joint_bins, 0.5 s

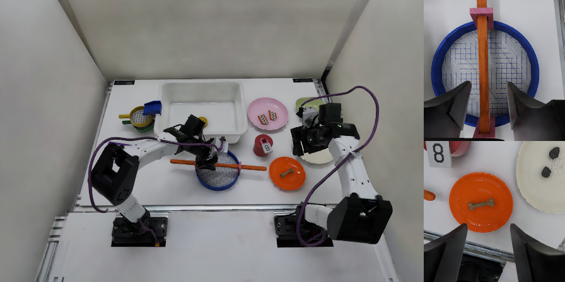R joints -6 67 59 -57 -12 -21, 245 -308 163, 44 16 -88, 30 -95 -2, 55. L joints -36 93 57 -26 41 49, 228 20 94, -10 -75 -66, -99 12 1, 46. Camera -201 36 959, 52 0 -85, -1 -100 0

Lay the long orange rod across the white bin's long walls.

126 128 128 128 128 129 164 128 128 128 129 129 127 134
